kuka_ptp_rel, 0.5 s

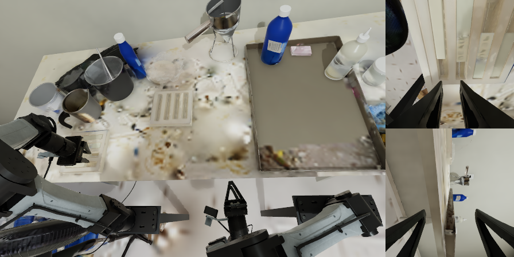R joints 110 159 76 -89 76 82, 83 -29 23, 100 6 -3, 3 -1 100, 89. L joints 43 103 59 -47 0 -47, 222 503 70, -1 -1 -100, 100 -4 -1, 32. Camera -2 4 695, 43 12 -90, -4 -99 -15

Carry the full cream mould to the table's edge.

R: PTP_REL {A1 -0.87, A2 -0.19, A3 -0.66, A4 0.82, A5 0.95, A6 -0.73}
R: GRIP(88.2)
L: PTP_REL {A1 0.01, A2 2.40, A3 -1.83, A4 4.28, A5 0.00, A6 0.01}
L: GRIP(31.9)
